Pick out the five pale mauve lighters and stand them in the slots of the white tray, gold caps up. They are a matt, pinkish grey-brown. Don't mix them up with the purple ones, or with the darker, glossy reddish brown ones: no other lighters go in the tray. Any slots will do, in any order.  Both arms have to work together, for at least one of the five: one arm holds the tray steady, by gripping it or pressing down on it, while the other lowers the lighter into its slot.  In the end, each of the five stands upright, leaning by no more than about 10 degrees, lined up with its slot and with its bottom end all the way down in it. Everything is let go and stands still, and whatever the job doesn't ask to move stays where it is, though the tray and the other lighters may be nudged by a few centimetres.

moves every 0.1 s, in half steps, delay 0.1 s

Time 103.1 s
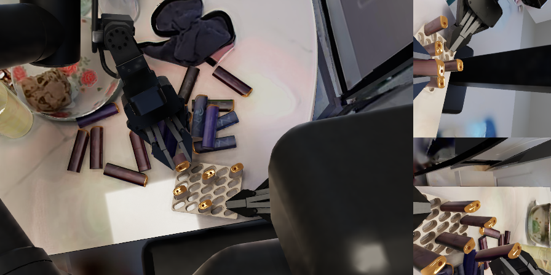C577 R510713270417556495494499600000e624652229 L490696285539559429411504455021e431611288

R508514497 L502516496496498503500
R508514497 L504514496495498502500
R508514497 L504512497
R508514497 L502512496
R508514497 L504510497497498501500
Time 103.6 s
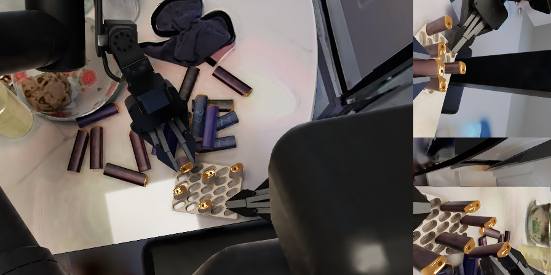C577 R510713270417556495494499600000e624652229 L491700285540557428412501452021e433614288

R508514497 L504510497
R508514497 L504510497
R508514497 L501506498
R508514497 L501504498
R508514497
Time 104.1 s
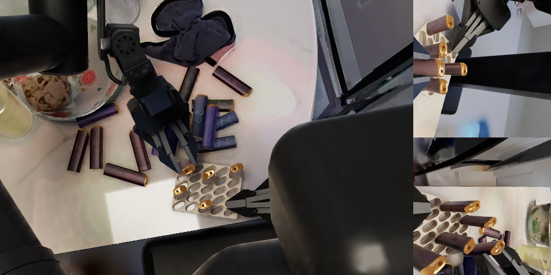C577 R510713270417556495494499600000e624652229 L492701285540556428412500452021e434615288

R508514497
R508514497
R508514497
R508514497
R508512497
R508514497
R508514497
R508514497
R508514497
R508514497
R508514497 L499508502497500501500
R508514497 L499514502496502503500
R508514497 L501514498
R508514497 L501510498
R508514497 L500506500499500502500
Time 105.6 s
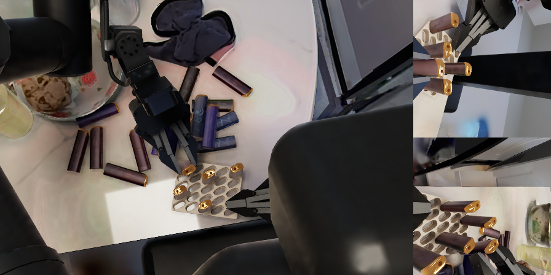C577 R510713270417556495494499600000e624652229 L492704285539556427412499452021e436618288

R508514497 L500506500
R508514497 L500508500
R508514497 L499506497
R508514497 L499506497496500498500
R508514497 L499508497494500499500
